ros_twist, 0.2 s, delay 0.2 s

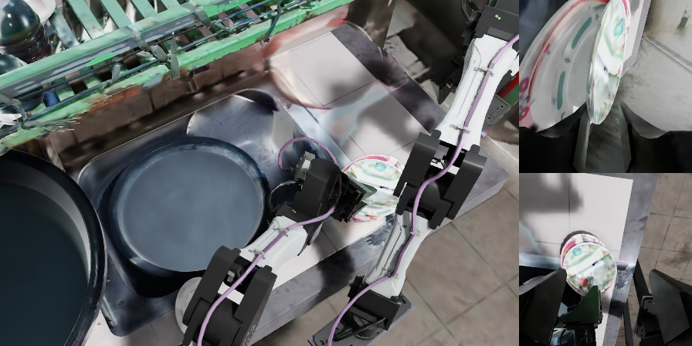R 158 -576 238, 3 -37 -93, -100 -3 -2, 86. L 191 -402 54, 13 -87 -48, 5 -48 88, 30. Camera -121 109 1017, 43 -32 -85, -59 -80 0

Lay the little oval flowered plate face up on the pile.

right_twist: {linear: {x: 0.002, y: 0.010, z: 0.002}, angular: {x: 0.00, y: -0.01, z: 0.03}}
right_gripper: {position: 0.087}
left_twist: {linear: {x: -0.010, y: 0.084, z: 0.057}, angular: {x: 0.00, y: 0.00, z: 0.01}}
left_gripper: {position: 0.030}
